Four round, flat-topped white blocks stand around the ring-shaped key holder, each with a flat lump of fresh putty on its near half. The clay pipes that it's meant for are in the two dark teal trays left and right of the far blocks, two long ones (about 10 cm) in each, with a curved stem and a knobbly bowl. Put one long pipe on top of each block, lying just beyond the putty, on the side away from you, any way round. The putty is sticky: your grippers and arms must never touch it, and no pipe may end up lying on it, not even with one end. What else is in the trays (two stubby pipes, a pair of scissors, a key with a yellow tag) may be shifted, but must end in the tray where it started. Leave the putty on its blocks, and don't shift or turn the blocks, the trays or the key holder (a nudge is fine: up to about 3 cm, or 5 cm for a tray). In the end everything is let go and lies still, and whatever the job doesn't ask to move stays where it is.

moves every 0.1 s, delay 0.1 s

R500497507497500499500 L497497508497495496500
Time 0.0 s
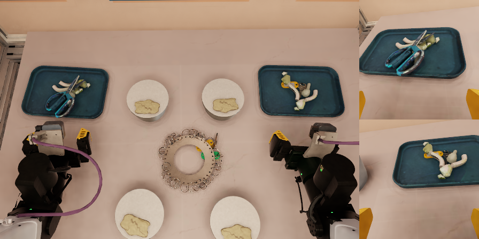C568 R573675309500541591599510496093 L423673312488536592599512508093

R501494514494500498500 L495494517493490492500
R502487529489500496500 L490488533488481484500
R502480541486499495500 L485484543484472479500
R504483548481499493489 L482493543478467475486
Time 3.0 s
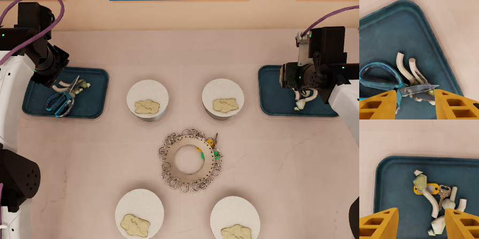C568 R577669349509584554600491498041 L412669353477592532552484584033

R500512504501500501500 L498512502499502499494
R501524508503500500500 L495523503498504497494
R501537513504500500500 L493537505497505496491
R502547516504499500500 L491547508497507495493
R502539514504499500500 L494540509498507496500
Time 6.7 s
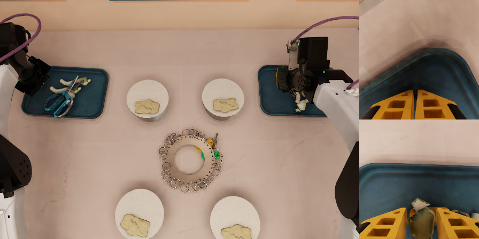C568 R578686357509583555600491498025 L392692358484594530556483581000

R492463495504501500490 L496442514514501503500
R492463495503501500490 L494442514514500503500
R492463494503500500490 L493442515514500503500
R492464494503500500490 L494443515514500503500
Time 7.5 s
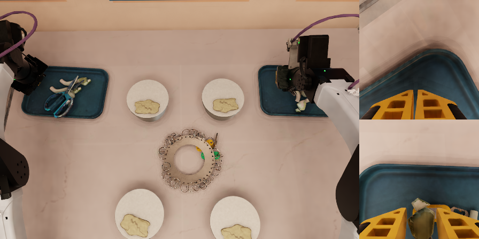C568 R577684357509583555600491498025 L391689358484594531556483581000

R494468497504501500490 L496448516514500503500
R498477498 L496452517514500503500
R502490498 L497462514511500502500
R504501499 L498474510508500501500
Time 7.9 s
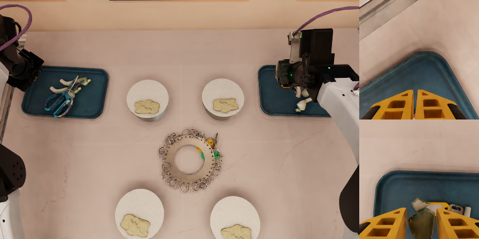C568 R575675356508581559600492498025 L391681359483591537557479580000

R504505499 L498485507505500501500
R503505500 L499495502
R502504501
R502504501
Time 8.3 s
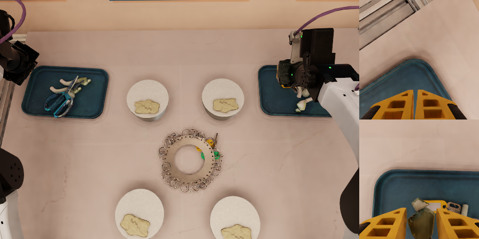C568 R575675356509581558600491497025 L390675362481589542557475578000

R501504501 L500502499
R501504501 L500502499
R500503501 L500502499
R500503501 L500502499
R499503501 L500502499
R500503501 L500502499
R500503501 L500502499
R500503501 L500502499
R499503501 L500502499
R492499499499495500490 L511495495498502499514
R485494498499490500490 L522489491497505499506
R478490497499485500490 L535485485495507499513
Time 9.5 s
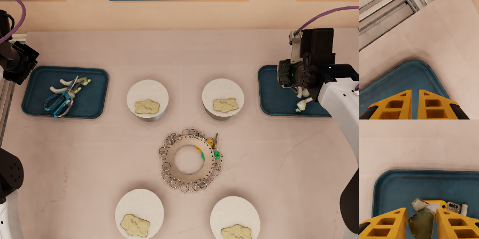C568 R575674356509581558600491497025 L390675362481589543557475578005

R471487495498481500490 L545484480493509498508
R466485493498480501490 L552488479491511498508
R460481491498476501490 L551499479489511497517
R457480489498473501490 L547510476486510497516
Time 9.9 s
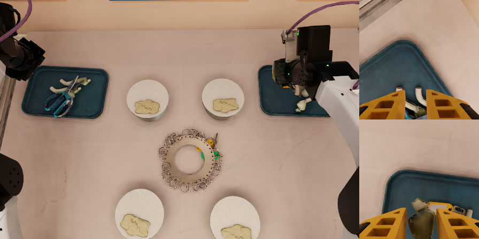C568 R570673356503581558599489510025 L400667359485589543563475574020

R454478487498471501490 L531515478487507497508
R453478486498470502490 L519514482489504498500
R452479485498469502490 L510511486492502499500
R452482484497469502490 L508510489494502499500
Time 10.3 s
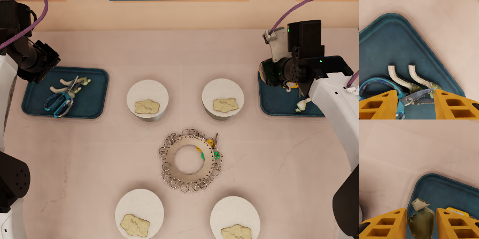C568 R560670355492582556595489529025 L408668356489592538567479571031

R452488483497469502490 L507509491495501499500
R452495482496468502490 L507509491495501499500
R452505481494468501490 L506505493496501499500
R453512481493468501490 L505503495497501499500
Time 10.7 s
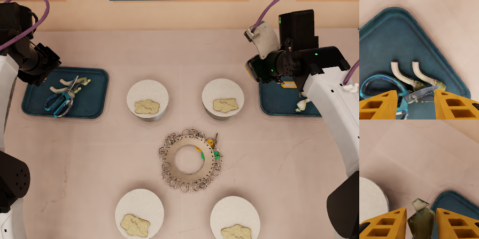C568 R547662354477581553583488555025 L409669354489593535567481572031

R453518480492469501490 L505503497
R455519478492470501490 L504501499
R466516480493476502490 L502501500
R470514481493478502490
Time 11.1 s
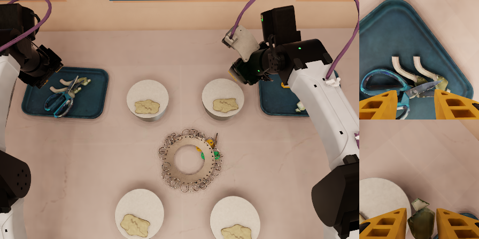C568 R535664352466583544566488574025 L410670352490594533568482571031

R474513482494480502490
R474512484494482502490
R475514482493483502490
R478513483493486503490
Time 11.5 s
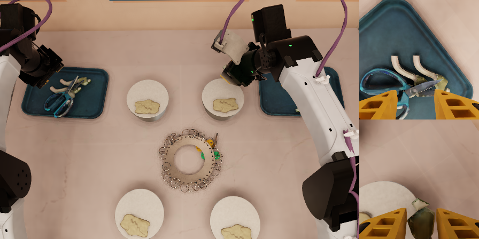C568 R529665351461584538555488582025 L410670352490594533568482571031

R481512483493488503490
R484512484494489503490
R483511485494488503490
R481512485494488503490
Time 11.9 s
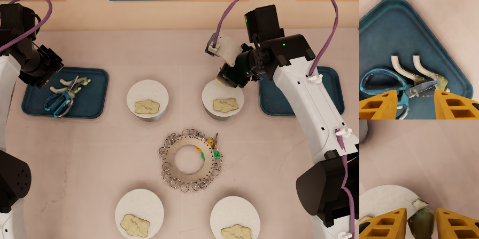C568 R526666350459584534549489586025 L410670352490594533568482571031

R481512485494488503490
R484512484494490503490
R487510485494492503490
R489508487494493503490
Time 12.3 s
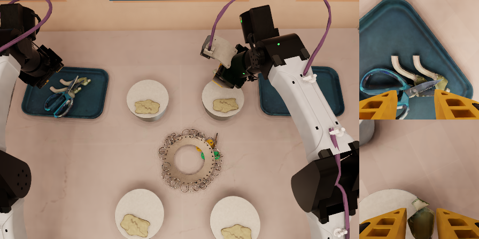C568 R524667350457585532544489589025 L410670352490594533568482571031

R490508487494494503490
R490509487494494504490
R491510486494494504490
R492509488494495503490
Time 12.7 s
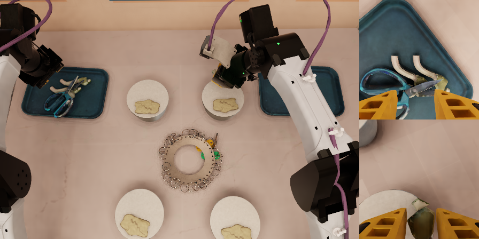C568 R523667350456584531543489590025 L410670352490594533568482571031

R494510490495497502490
R497509493496498501490
R499505496
R501502499
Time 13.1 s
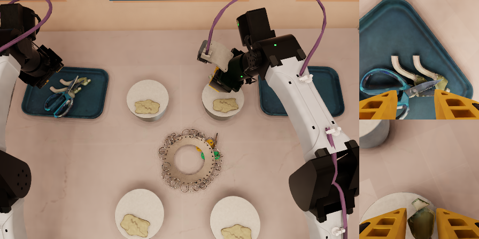C568 R521669347452584526539494592025 L410670352490594533568482571031

R502501500
R502500501
R502500501
R502500501
R502500501
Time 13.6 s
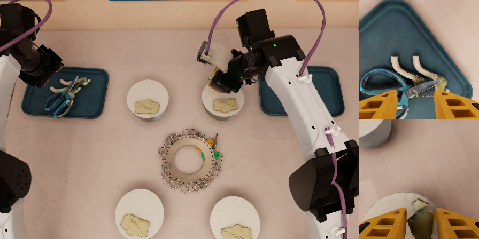C568 R521669346452584525539495592025 L410670353490594533568482571031

R502499502
R501498502
R501498502
R500498501
R496505499 L500512503499501500500
R491511498 L500524505499503499500
R491515498 L499538508498504498493
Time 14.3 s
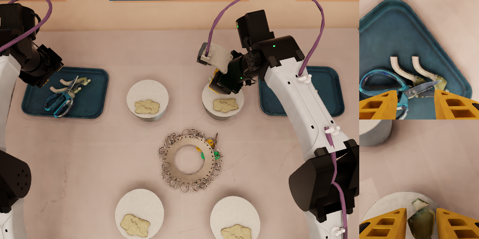C568 R521672345453585523539497592025 L410670353490594534568482571031

R489507503504501500490 L500551510496505497493
R491495508507501501490 L499549513498504497495
R493494506505502501490 L497551512497503498500
R495494504504502500490 L496541510
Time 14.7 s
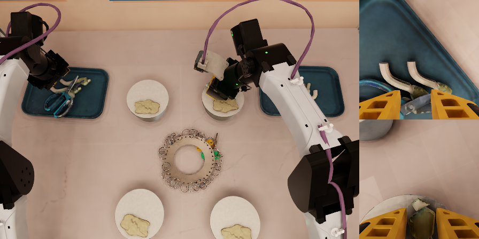C568 R519677345453585522538497593025 L411680356493594532571482568024

R496494503503502500490 L495532508
R497495502502502500514 L495525507
R497496502502502500506 L495519508
R498495502 L495515507
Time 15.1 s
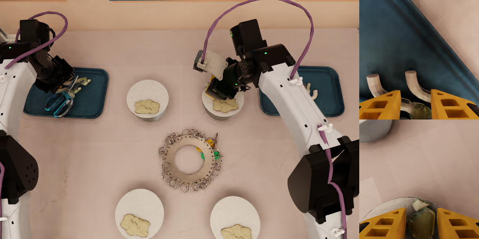C568 R519677345452585522538497592030 L411688357494595531572483567024

R499491504503502500500 L495513505
R506479501503501500500 L495512503
R511466498503501499500 L495512502
R528454496500511499500 L496512502
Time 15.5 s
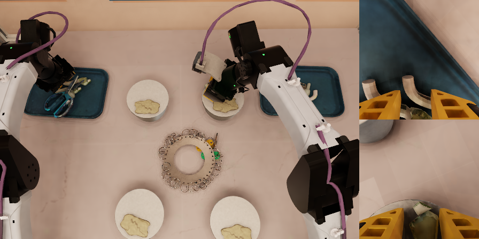C568 R518678344452585522538498592031 L411689358494595532572482567024

R544442493498520498500 L496512502
R566441494494538498500 L496511501499499499493
R582448496490552497500 L498507500499500499493
R590467496485561496500 L500504499499500500490
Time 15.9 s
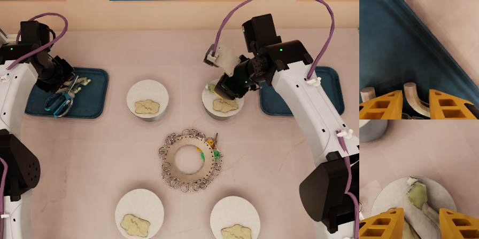C568 R528668342458587526555502583031 L410691359494595532571482568019

R591483495482565496500 L501503499499500500493
R590498491480566496504 L501503498499500500485
R590502487479567495500 L501503498499500500486
R589504487480567495507 L501503498499500500487
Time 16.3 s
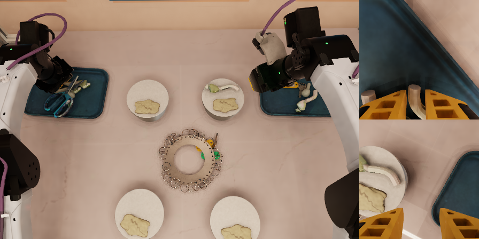C568 R553665342478593530593511536032 L410691359495595532571481568013

R589506488481567494505 L501503498499500500487
R577512491483558495505 L493502499500500500488
R565521488483549495500 L484502500
R542518485485532496500 L475501501
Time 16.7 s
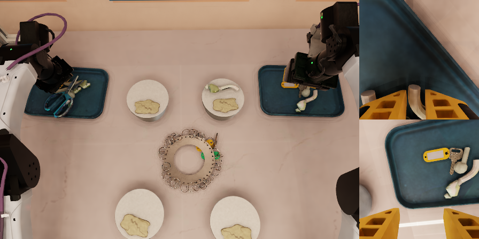C568 R575664342494596526598511481039 L410691359495595532571481568013

R524509486490519496500 L467500502
R513501489494510496500 L463497500500500501490
R511498492496506496500 L465494495
R510497494497504496500 L472479491500501501490
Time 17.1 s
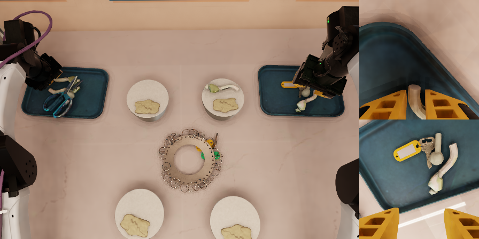C568 R583670339500599516590507456040 L400691362494593535571479567013

R510497494497503496500 L479464489502501501490
R508499496498502497500 L486456487502501501490
R506502497498501498500 L488443490505502502490
R504503498 L491445496507501502490
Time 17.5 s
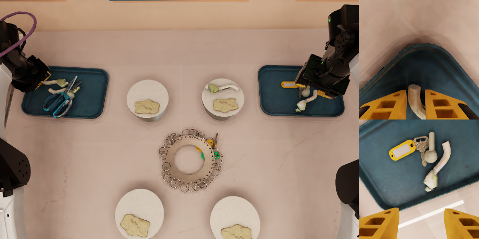C568 R584668338503599515589504454040 L393690360495594533571480568013

R503503499 L494450497506501502490
R502502500 L498459498505500501490
R502500501 L500467497504501501490
L500469498504500501490
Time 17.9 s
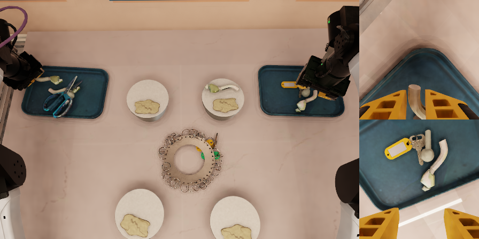C568 R585669337504599513589503454040 L391684359494593535571479567013

L500469498504500501490
L500469501505500501490
L500475500504500501490
L500487499
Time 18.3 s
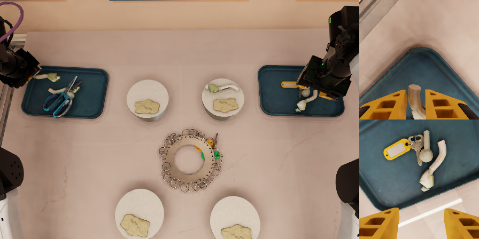C568 R585669337504599513588503453040 L391680359493593537572478566013

hold
L500507499
L499509501
L499508501
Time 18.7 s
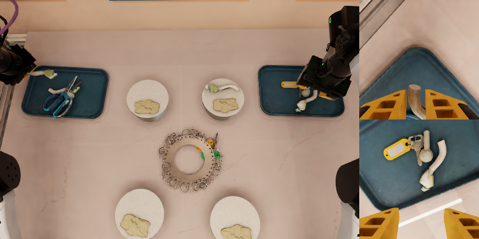C568 R585669337504599513588503453040 L391675359493592540572477566013

L499508501
L499508501
L499507501
L499507501
L500507501
L499507501
R501512500499498500500 L510503490499501500490
R502524499497496500500 L520498479498502500490
R504540496494494500500 L538483460498504500490
R505550496493493500500 L549449460506505503490
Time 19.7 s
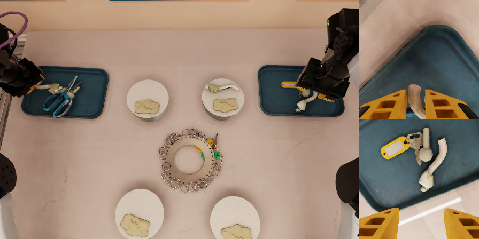C568 R585672336504599511589502454040 L393685350495596528571483568013

R505549500496494501500 L560432459511506504490
R504545502498496501500 L564436458511506504490
R502533505501497501500 L560453453508504504490
R500524506502498501500 L555468447504502504490
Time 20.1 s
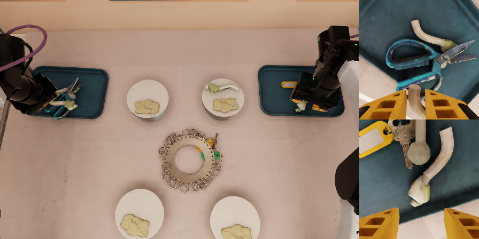C568 R587686335503600504591499458040 L413672333499595530578482560013

R499518505502498501500 L553477443502501504490
R499517503 L553479441502500504490
R499514500 L553481440502500504490
R499512499 L553484439502499504490
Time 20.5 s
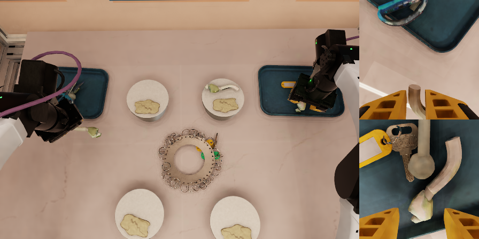C568 R587690337503600507591500458040 L432669313500596527583485553013

R498510497 L551491438501499504490
R498509497 L549497436500498504490
R498508496 L547503434499497504490
R498508497 L545505434499496504490
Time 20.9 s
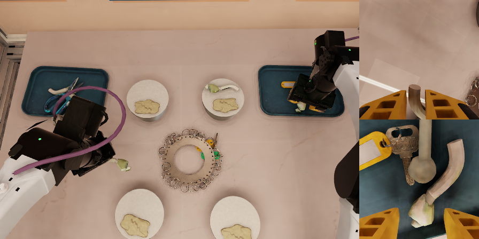C568 R587691337503600507591500458040 L453669293502597526588486546013

R499506497499499501490 L535503445500495504490
R499503499500499500490 L525501455501494504490
R500502500500499500488 L506496474502492504490
R500500501500500500493 L494494486503492504490
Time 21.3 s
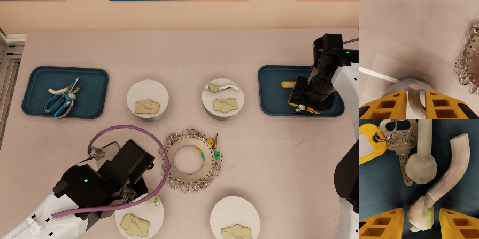C568 R587693336503600506591499459030 L469673276503597523590488542013

R500499501501500500481 L487492493503493504490
R500499501501500500484 L487492494503494504490
R500499501500500500486 L487491494503495504490
R500499500500500500486 L487491494503496504490
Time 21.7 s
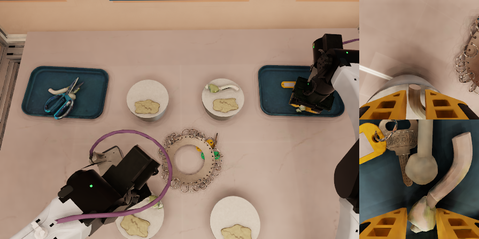C568 R587693336503600506591499460025 L469673275502597524588487546013

R500490500500500500486 L489493495502497504490
R500482500 L493497496501499503490
R498469497 L496501497
R496458492 L499501497
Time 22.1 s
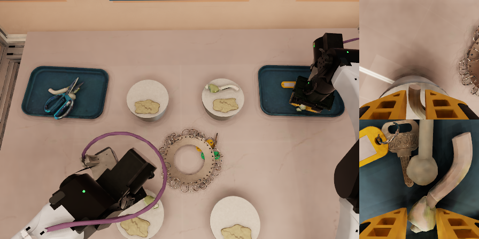C568 R587692337503600506591500460025 L467670274499596526587488549013

R494456483
R491451478
R492451483
R494456487
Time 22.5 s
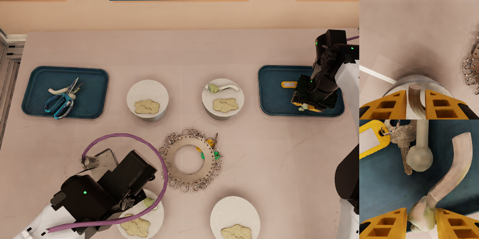C568 R587688335503600504591499460025 L466671273497597526587490549013

R494468489
R494478489
R494480489
R495480489
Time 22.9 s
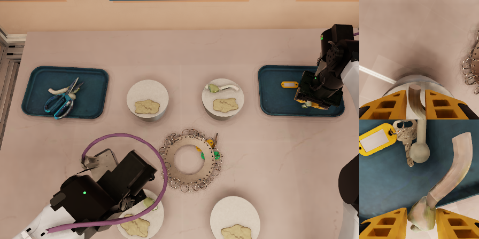C568 R587682334503600507591500460025 L466671273497597526587489548013

R495481491
R496484495
R498490498
hold
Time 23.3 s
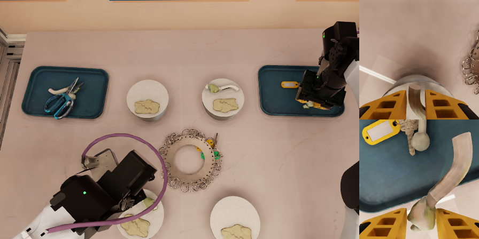C568 R585677332503600507592500460025 L466671273497597526587489548013

R501503500
R501503501
R501503502
R501503502
